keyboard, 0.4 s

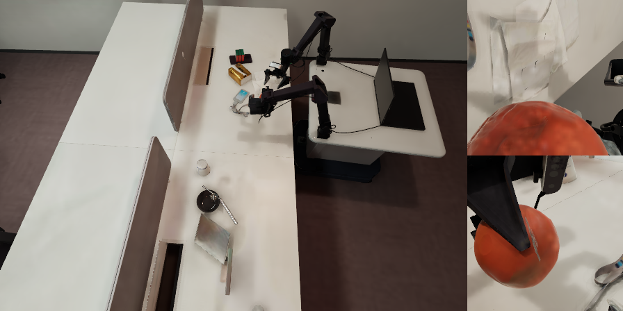R 224 1084 1017, -53 19 -83, -80 23 56, 85. L 190 1103 936, 8 55 83, 3 -84 55, 72. Camera 1258, 0 89 45, 100 0 0

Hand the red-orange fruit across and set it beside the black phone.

R> d2 r1 s8 q1 L> d5 r2 w8 i1 e1 l1 x40
